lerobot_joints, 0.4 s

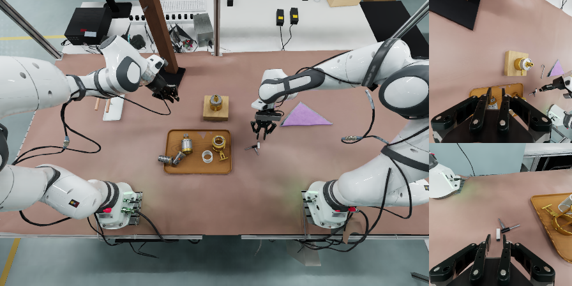R joints -3 31 35 -121 7 115 -145, 309 -232 54, -64 6 -77, 9 100 0, 32. L joints -28 -3 -1 -136 -32 141 -6, 445 221 225, 0 -40 -92, 1 -92 40, 28. Camera -53 17 935, 35 1 -94, -1 -100 -1
{"right_j1.pos": -2.8, "right_j2.pos": 31.3, "right_j3.pos": 34.7, "right_j4.pos": -121.3, "right_j5.pos": 6.5, "right_j6.pos": 114.7, "right_j7.pos": -145.3, "right_grip.pos": 36, "left_j1.pos": -27.6, "left_j2.pos": -3.5, "left_j3.pos": -1.3, "left_j4.pos": -136.1, "left_j5.pos": -31.6, "left_j6.pos": 140.7, "left_j7.pos": -6.2, "left_grip.pos": 32}

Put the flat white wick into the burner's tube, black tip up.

{"right_j1.pos": -2.2, "right_j2.pos": 39.1, "right_j3.pos": 32.9, "right_j4.pos": -113.8, "right_j5.pos": 6.3, "right_j6.pos": 107.2, "right_j7.pos": -146.3, "right_grip.pos": 36, "left_j1.pos": -27.6, "left_j2.pos": -3.5, "left_j3.pos": -1.3, "left_j4.pos": -136.0, "left_j5.pos": -31.6, "left_j6.pos": 140.7, "left_j7.pos": -6.2, "left_grip.pos": 32}
